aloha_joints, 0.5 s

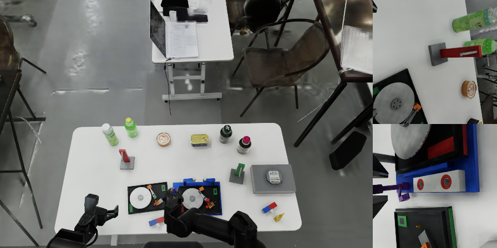R joints -48 -11 92 -69 92 4 56, 466 25 64, 68 2 -73, 0 100 2, 23. L joints 24 33 10 -121 30 41 -4, 381 321 154, 72 -17 -67, -23 -97 0, 105. Camera 70 -49 1437, 49 2 -87, 3 -100 0
[0.420, 0.573, 0.171, -2.118, 0.518, 0.721, -0.067, 1.00, -0.832, -0.189, 1.609, -1.203, 1.598, 0.074, 0.984, 0.22]

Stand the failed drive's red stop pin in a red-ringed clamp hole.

[0.420, 0.573, 0.171, -2.118, 0.518, 0.721, -0.067, 1.00, -0.862, -0.244, 1.594, -1.332, 1.579, 0.049, 1.060, 0.25]
